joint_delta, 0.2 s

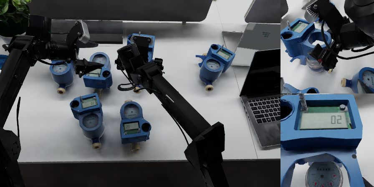R joints 37 135 131 -40 31 30, 548 -13 161, 77 -6 -63, -10 -99 -3, 87. L joints -4 115 117 -51 56 46, 483 129 265, 28 -86 -42, -94 -33 5, 87. Camera -1 0 871, 50 -2 -87, 3 -100 4

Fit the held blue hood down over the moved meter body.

R504516503499523514480 L500500500500501500501
